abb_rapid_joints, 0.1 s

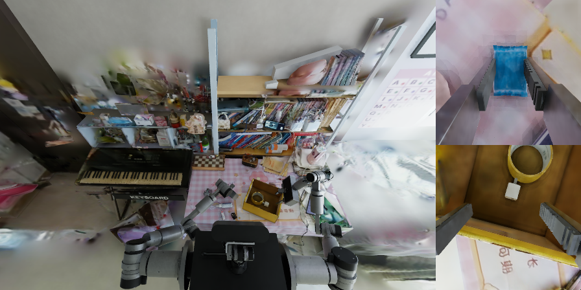R joints 145 -67 -97 -81 52 125 -64, 426 -307 148, 8 35 -93, 99 -12 3, 66. L joints -121 -119 130 -61 0 78 -3, 520 -17 32, 29 -29 -91, -70 -71 1, 25. Camera -112 44 1203, 70 4 -72, 4 -100 -2
T_ROB_R: MoveAbsJ [145.0,-66.7,-96.8,-80.7,51.5,125.3,-63.5], vmax, fine, tool0;
T_ROB_R: g_MoveTo 65.5;
T_ROB_L: MoveAbsJ [-120.6,-118.6,129.9,-61.3,0.2,78.3,-3.1], vmax, fine, tool0;
T_ROB_L: g_MoveTo 25.4;

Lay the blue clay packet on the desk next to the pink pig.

T_ROB_R: g_MoveTo 65.8;
T_ROB_L: MoveAbsJ [-121.0,-117.3,132.1,-61.1,-1.7,77.4,-4.4], vmax, fine, tool0;
T_ROB_L: g_MoveTo 14.9;
